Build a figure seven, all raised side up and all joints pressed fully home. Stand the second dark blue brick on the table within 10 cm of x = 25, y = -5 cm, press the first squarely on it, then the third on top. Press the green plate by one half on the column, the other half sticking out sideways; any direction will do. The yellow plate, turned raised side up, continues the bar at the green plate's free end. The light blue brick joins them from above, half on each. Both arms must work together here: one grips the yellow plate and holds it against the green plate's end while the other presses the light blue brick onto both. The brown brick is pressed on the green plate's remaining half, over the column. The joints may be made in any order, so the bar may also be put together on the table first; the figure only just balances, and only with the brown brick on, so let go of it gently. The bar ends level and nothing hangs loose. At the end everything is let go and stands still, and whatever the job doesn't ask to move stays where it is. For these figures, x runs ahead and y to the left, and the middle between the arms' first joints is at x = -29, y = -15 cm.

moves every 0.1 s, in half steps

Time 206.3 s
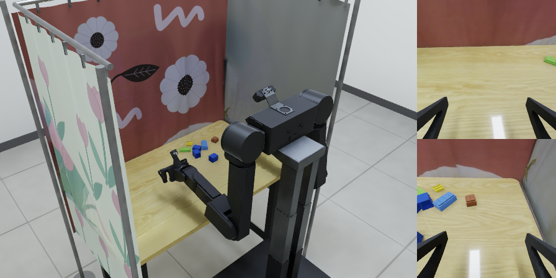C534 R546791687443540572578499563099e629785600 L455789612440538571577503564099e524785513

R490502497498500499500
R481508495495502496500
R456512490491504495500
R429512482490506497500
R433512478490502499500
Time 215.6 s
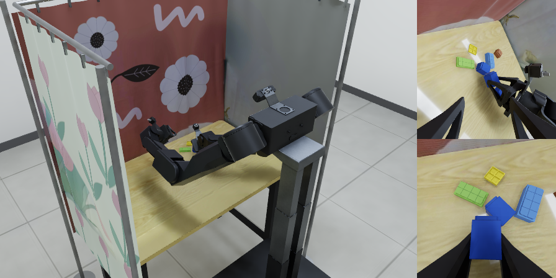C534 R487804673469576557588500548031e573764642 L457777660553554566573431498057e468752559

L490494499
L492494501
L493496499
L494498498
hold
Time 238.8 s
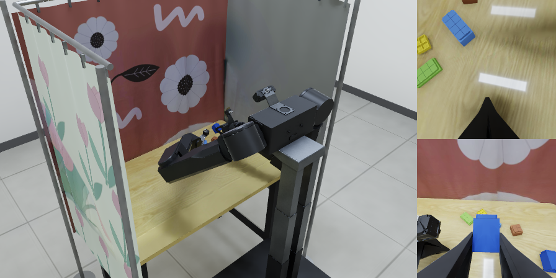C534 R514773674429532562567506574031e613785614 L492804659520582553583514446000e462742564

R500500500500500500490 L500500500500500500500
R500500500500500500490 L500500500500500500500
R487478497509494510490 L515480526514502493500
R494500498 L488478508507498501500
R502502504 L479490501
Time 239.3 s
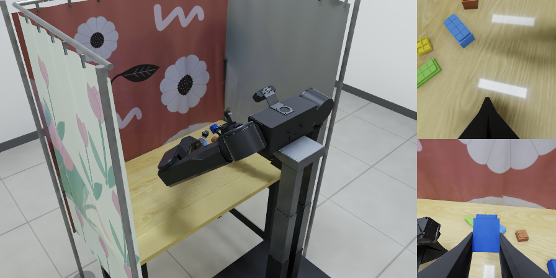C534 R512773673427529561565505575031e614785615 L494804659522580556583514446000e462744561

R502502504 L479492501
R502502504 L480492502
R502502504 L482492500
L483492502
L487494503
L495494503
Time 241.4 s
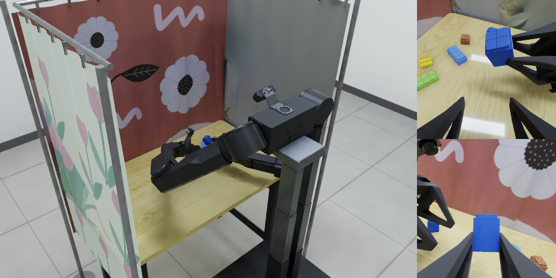C534 R503783658418490556556476579031e617786611 L490789650558548566579487440056e457741548

R475538461514494502490 L484504476502498478500
R476532467510494501490 L484504476501498477500
R479516469518494507490 L495490472508502468500
R479518472512496505490 L487504478502498478500e508518484
R481514479506498502490 L484512479500496482500
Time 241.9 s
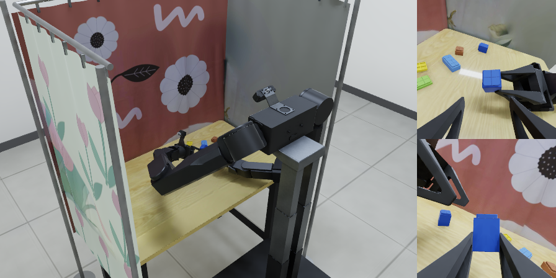C534 R500791651416482550553467578031e614786609 L488785645568531567574476437057e457742545

R482500485506498505490 L495500481505498475500
R485496490e487498510 L505506494501498483500
R487494494e490498512 L509516505499498492500
R490490497 L519516508498500493500
R496492502 L522516511498500493500
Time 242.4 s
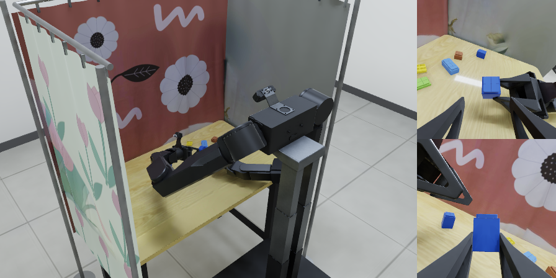C534 R498791649415479549553466578031e612786610 L486784644569523568572471437057e457744544

R496494502 L529514512499502494500
R494494501 L529516512
R496494502 L528516510
R499496502 L523516506
L520516501
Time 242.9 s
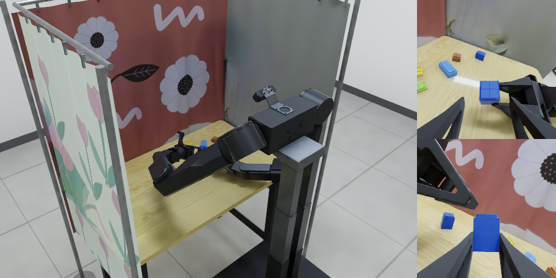C534 R497791649415479549553466578031e612786610 L489784646570522568572471436057e458745546

L517516501
L517514501
L517514501
L518514500
L514510502
L507506501
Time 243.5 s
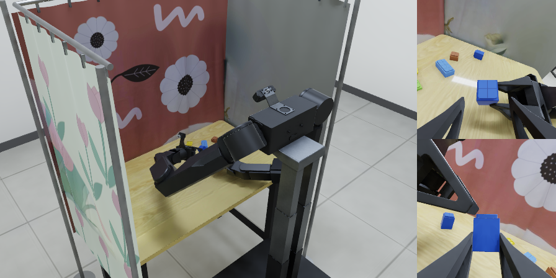C534 R497791649415479549553466578031e612786610 L491786646570522568571470436057e459746547

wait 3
L503500503
L505502504
L512504507
L514508512
L518510513498500499500
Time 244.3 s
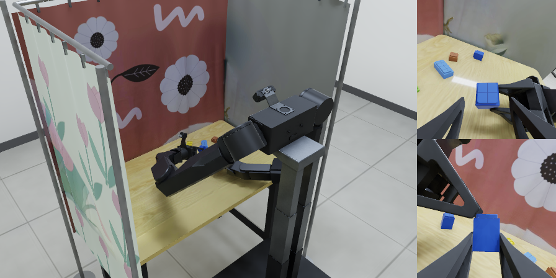C534 R497791649415479549553466578031e611786610 L493786648570522568571469436057e460747548

L518510515
L517508511
Re501498511 L514508509
Re501498514 L511508506
R495498496 L508506506
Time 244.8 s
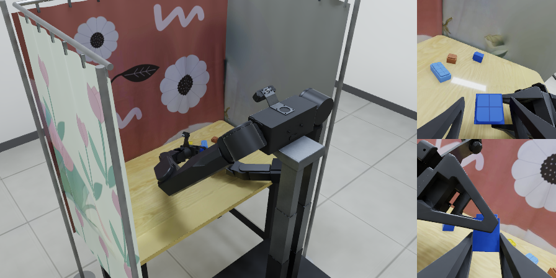C534 R497790648416478549554468578031e611786611 L496787651570521568571469437057e462748551

R502500507 L506506502
R505502507 L504504501
R503502505 L503506500
L503504500
L501504498497500500460
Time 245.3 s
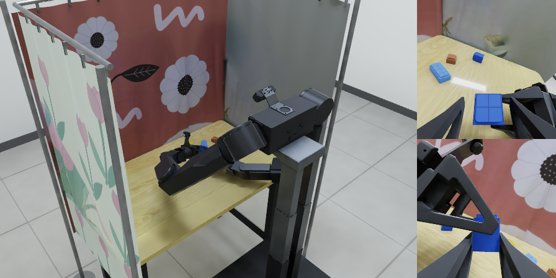C534 R497790649416478549554467578031e611786612 L496788652570521568571469437050e462748551

L501504498497500500460
L501502498498502499460
L498502499500500500470
L497502500499500502470
L498500499499500502470
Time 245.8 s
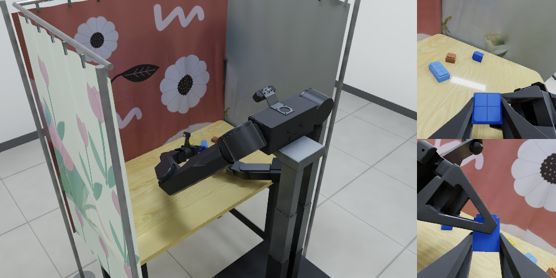C534 R497790649416479549554467578031e611786612 L497788651570521568571468437031e462749551

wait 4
R500498497500500500534
R498498499500500500534
R498500499500500500530
R500500500500500500510 L500494500
L499494502
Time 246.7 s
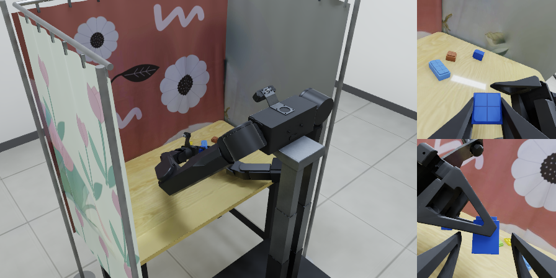C534 R497790649416479549554467578063e611786612 L497789652570523568571468438031e462749551

L499494502
L499496502
R515506492 L492494494
R530512483 L485492487
R532516493494502495500 L470494480502496501490
R529520503488504490500 L457502477499492504490
R520506522482508487500 L446508474494484511490
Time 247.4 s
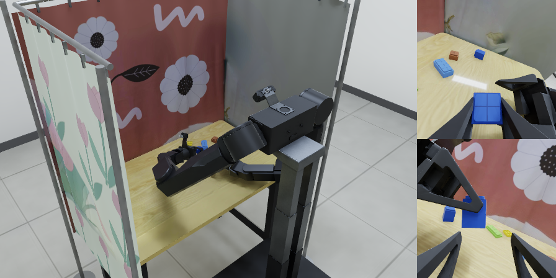C534 R501793648416484551553467578063e615786611 L494788649569523568572469438031e461747549

R519500534475512487500 L443518471493478515490
R522498539475514487500 L444522461493476515490
R522502539476512488500 L442530460489474517490
R516500524485508493500 L464518468493484512490
R517500527485508490500 L463514469494484513490e503506453
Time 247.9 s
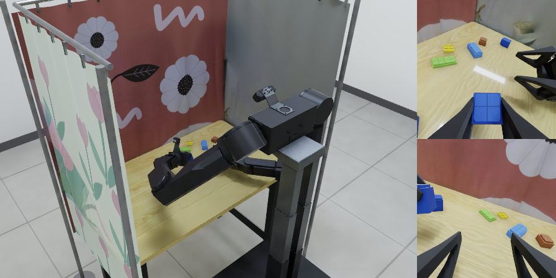C534 R504795656420508560557478579063e617786611 L478793642548538579588477458031e458746534

R516504534477510486500 L451520472492476516490e505508450
R514494530487510494500 L462516471495482509490
R516490537485510493500 L457522464493482512490
R518498544477510486500 L443522468490476518490
R515488541488510493500 L462516471493484512490
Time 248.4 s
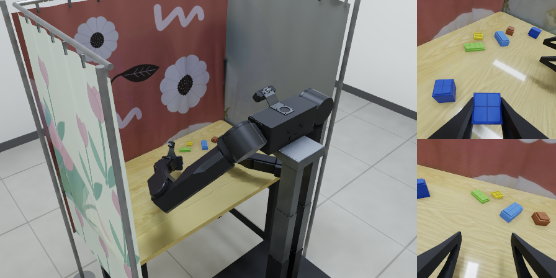C534 R508799662427529562561485578063e617786612 L467797638528547584596486476031e458747526

R526486550488510493500 L460518470494482511490
R538500555479510488500 L451522472493478515490
R538492558486510491500 L460520470493484512490
R538486560488510493500 L465520473492486509490
R538494555484510492500 L467518483495486509490
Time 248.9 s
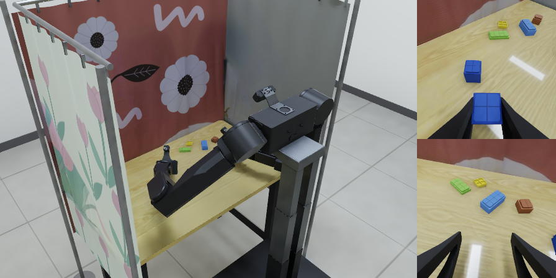C534 R516800674436547561566492575063e619784619 L456801632509553584600496493031e459746521

R547494565485510490500 L472520484495488509490
R550494571483510489500 L479522488496492505490
R550492571483510489500 L484520494497496503490
R546492567485510490500 L482522500496496502490
R546496567485512490500 L483522504
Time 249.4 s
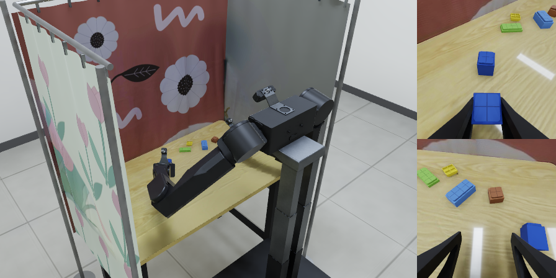C534 R527800688447563556571497570063e622781627 L451805630502556583600500498031e459747520

R549500567483512489500 L491518511e508516515
R548506564485510487500 L496512517e510516516
R531502541491506492500 L497504516
R526506532492506494500 L496508507
R521514525489504494500 L496506505
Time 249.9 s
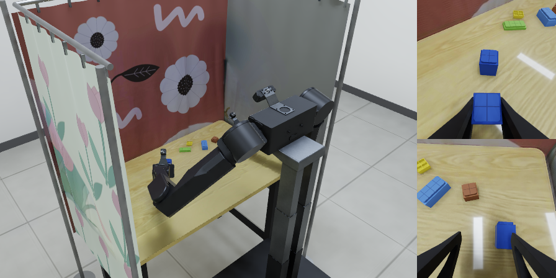C534 R535801698454573551575500567063e623778634 L450807632502556583600499498031e460749522

R527512533491506492500 L498508506
R524506530495506493500 L501506508
R513510516 L502504507
R508520506 L502502507
R509524505 L502502507
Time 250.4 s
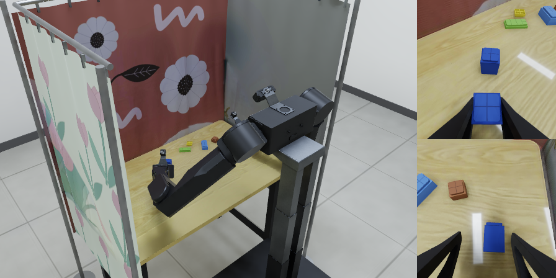C534 R537803702458575550576499565063e623777636 L450807632502557582600499498031e460749522

R509524505496502499500 L502502507
R509520505 L501500506
R510520503
R507520501
R507518501 L497498503
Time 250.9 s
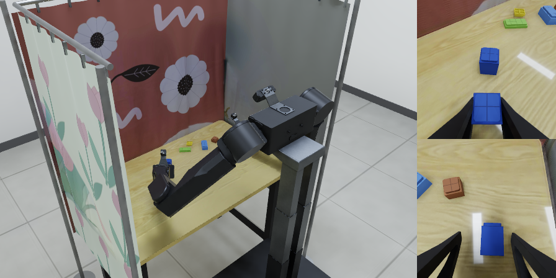C534 R538806703458576550576499565063e623777636 L450808632502557582600499498031e460749523

R506512499
R504508498
R504508498 L499496502
R504506498 L497496500
R504506498
R504506498
R503506497
R503506497
R501504498
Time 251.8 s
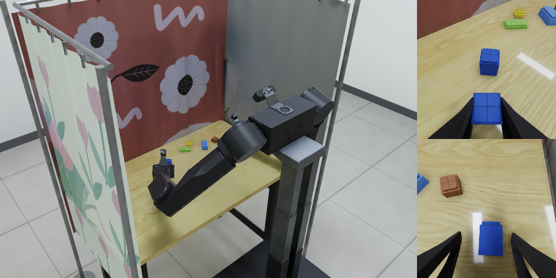C534 R538807703458576550576500565063e623777636 L450808633502556583600499498031e460749523

hold
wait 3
R498502499 L498502499
R498504499
R500512497 L501506498
R501516496 L500508497
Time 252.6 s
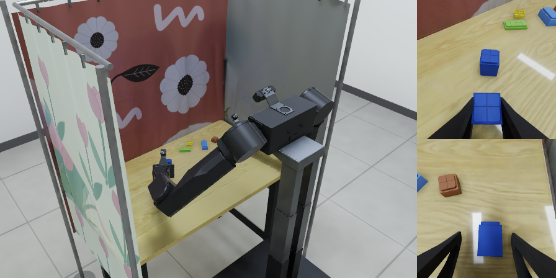C534 R539808703458576550577500564063e623777636 L450807633502556583600499498031e460749523

R504524493 L500512497500498500490
R504526493 L503516497
R502524494 L505520497
R499520494 L508522496
R497516495 L511524496
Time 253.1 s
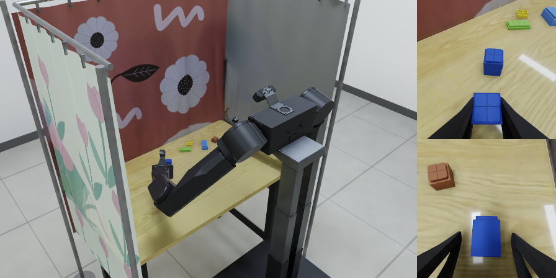C534 R540813703459576551577499564063e624777635 L449808633500555583600500499031e460749523

R497512495 L514524496
R495510493 L515522497
R495508493 L514520499
R495504493 L514518499
R494504492 L513518497
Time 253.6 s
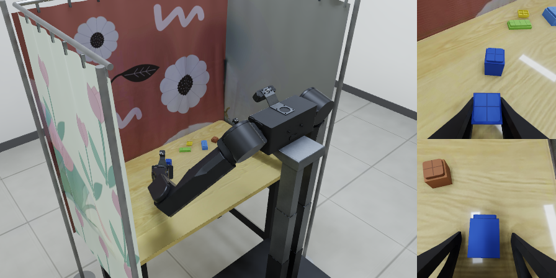C534 R541814704459576551577499564063e624777635 L448809633500555584600500500031e461750524

R494502492497500500460 L513516497498500499540
R492502494497500500460 L513516497498500499540
R491500495499498502460 L514514496498500499540
R493500496499498502470 L511514493498500499520
R497500497500500500470 L507510495498500499506
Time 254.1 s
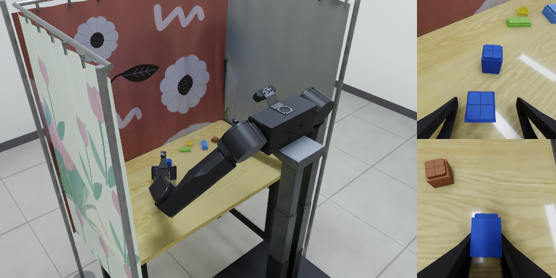C534 R540814703459576550577499564031e624777635 L450810633500555583600500500074e461751524

R498500499500500500470
R497500497
hold
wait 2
L500494497
L501488493
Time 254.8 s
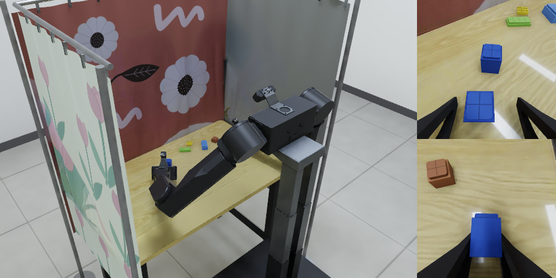C534 R540814703458576550577500564031e624777635 L450810633500555583600500500075e461750523

R502486501 L498470483
R500472503 L501456474
R493454502503498503490 L493446474501502498500
R487440503509496505490 L491442482502504494500
R470446496514492512490 L507444514506508484500
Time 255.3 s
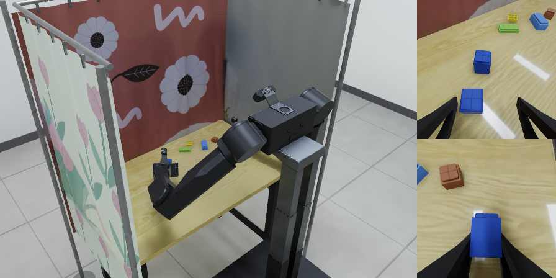C534 R539810701458577548576501565031e624777635 L453804630504556583600495498075e460748519

R456460487517486517490 L515446538506510477500
R445476475517482520490 L507446558508508475483
R436478467517480520490 L508448572509508474483
R456488471510486513490 L503466552507504482491
R458490473511486515490 L503470547505504481500e505508544
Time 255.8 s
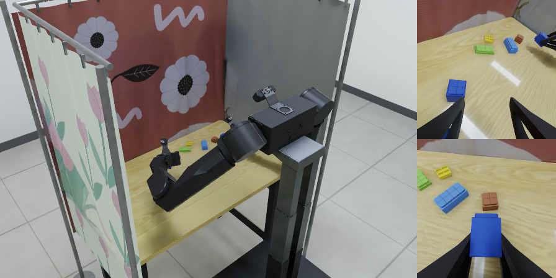C534 R524803696439560551565502576031e622778633 L462795641527548583594470486057e460748529

R449484473517484517490 L507468548505508475500
R459492474511488512490 L500466550507502482500
R455496473510486513490 L502460554507504482500
R448490475516484518490 L509462552506508474500
R461496481512488510490 L497472547504504483500
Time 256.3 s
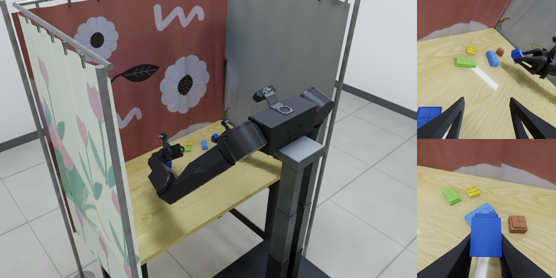C534 R512800688424544548554501584031e619779632 L467789651543537582584451478057e461750540

R455494476511486512490 L501474545504502485500
R443480478517484520490 L501478537503504484500
R455484486513488513490 L497482531502502488500
R451486480511486512490 L501484537
R445482478517484517490 L505490535501500498500
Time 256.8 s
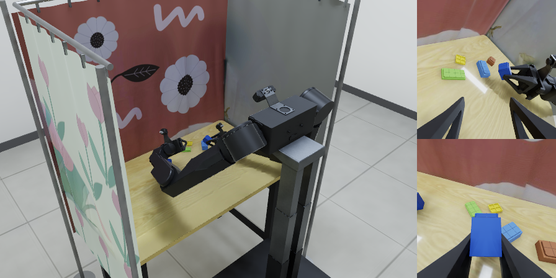C534 R500797681413528541542497591031e614779633 L470787659549531582578443475057e463751549

R455488486513488513490 L503492528
R451488480513486513490 L501492524
R445484478517484517490 L496492517
R455490486512488510490 L493492515
R453488484511488512490 L493488512
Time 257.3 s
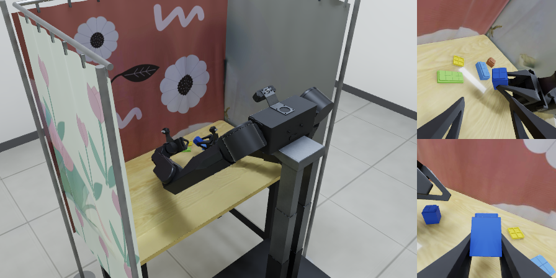C534 R488794675406511532531492595031e606778636 L472788662549531581577442475057e465751553

R456488484514486514490 L492486509
R457492485512488510490 L491486508
R472494493508492506490 L489486507
R478494495508494506490 L492486506
R480494499508494506490 L492488506
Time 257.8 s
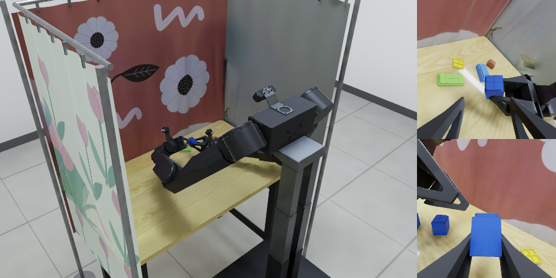C534 R481793671403501524524487596031e600776638 L472787663549531582578442475057e464750554

R477492496506494505490 L496494502
R478488498506496505490
R483490499506496505490
R487492500505496504490
R489492501505498504490
